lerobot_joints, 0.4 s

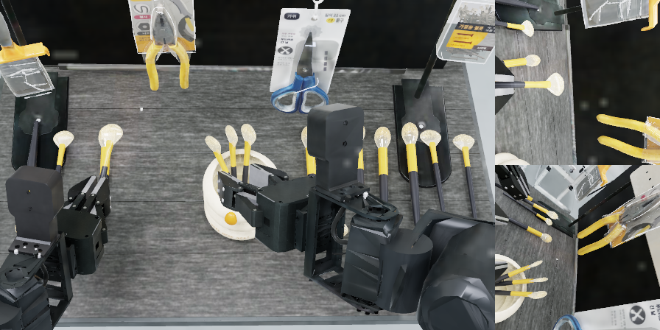R joints -25 -29 47 -104 -72 33 -26, 491 28 194, 60 59 -54, 45 -81 -38, 36. L joints -2 41 -33 -101 49 13 24, 508 213 115, 87 -16 -46, -15 -99 6, 7. Camera 153 29 875, 47 -1 -88, 3 -100 3
{"right_j1.pos": -24.6, "right_j2.pos": -28.7, "right_j3.pos": 47.3, "right_j4.pos": -104.0, "right_j5.pos": -72.2, "right_j6.pos": 33.0, "right_j7.pos": -25.9, "right_grip.pos": 34, "left_j1.pos": -1.8, "left_j2.pos": 40.8, "left_j3.pos": -33.3, "left_j4.pos": -101.0, "left_j5.pos": 49.0, "left_j6.pos": 12.9, "left_j7.pos": 23.8, "left_grip.pos": 6}

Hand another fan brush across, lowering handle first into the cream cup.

{"right_j1.pos": -30.9, "right_j2.pos": -24.3, "right_j3.pos": 42.5, "right_j4.pos": -97.0, "right_j5.pos": -89.1, "right_j6.pos": 42.1, "right_j7.pos": -19.7, "right_grip.pos": 35, "left_j1.pos": 6.4, "left_j2.pos": 39.4, "left_j3.pos": -34.7, "left_j4.pos": -104.1, "left_j5.pos": 34.1, "left_j6.pos": -8.5, "left_j7.pos": 15.2, "left_grip.pos": 0}
